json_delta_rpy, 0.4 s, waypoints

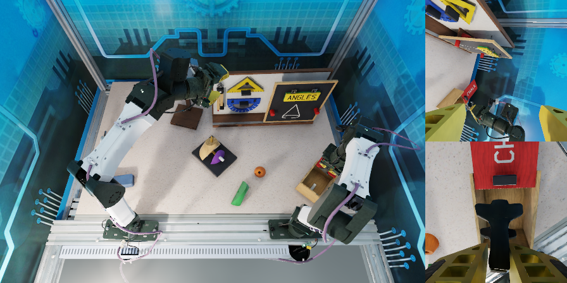R 186 -417 162, 8 -2 -100, -69 -72 -4, 17. L 343 -27 426, 49 -76 -42, 22 -35 91, 64. Camera -158 -4 961, 50 0 -87, -1 -100 -1

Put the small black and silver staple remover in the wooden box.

{"right": {"position": {"x": -17.8, "y": 6.5, "z": -14.0}, "rotation": {"roll": 2.0, "pitch": 4.9, "yaw": 2.1}, "grip": 0.11}, "left": {"position": {"x": -1.1, "y": 1.5, "z": 2.1}, "rotation": {"roll": -0.1, "pitch": -0.2, "yaw": 0.0}}}
